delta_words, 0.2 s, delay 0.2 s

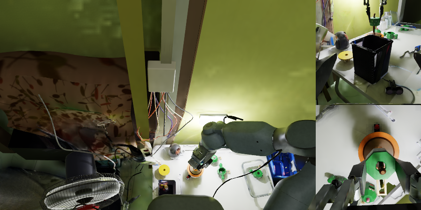R 192 1186 352, -8 99 -8, -71 0 71, 39. L -38 1172 174, 75 9 65, 65 0 -76, 100. Camera 1300, 0 87 49, 100 0 0

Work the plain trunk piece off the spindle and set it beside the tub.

R right 2 up 12 away 3 tipaway 0 close 39 L right 0 tipaway 0 open 1
